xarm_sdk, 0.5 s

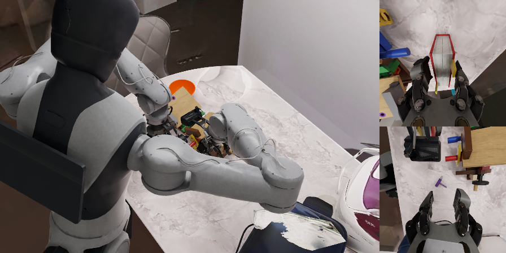R 334 -179 174, 13 40 -91, 95 -32 0, 53. L 344 22 69, 0 0 -100, -94 33 0, 54. Camera -613 -669 1398, 60 35 -72, 50 -87 0
right.set_servo_cartesian([334.4, -179.5, 174.0, -179.8, -24.8, 71.3])
right.set_gripper_position(372)
left.set_servo_cartesian([344.0, 22.0, 68.6, -179.8, -0.1, -109.1])
left.set_gripper_position(378)

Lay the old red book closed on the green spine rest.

right.set_servo_cartesian([334.3, -179.4, 174.0, -179.8, -24.8, 71.3])
right.set_gripper_position(379)
left.set_servo_cartesian([344.2, 21.6, 68.6, -179.9, 0.1, -109.1])
left.set_gripper_position(0)
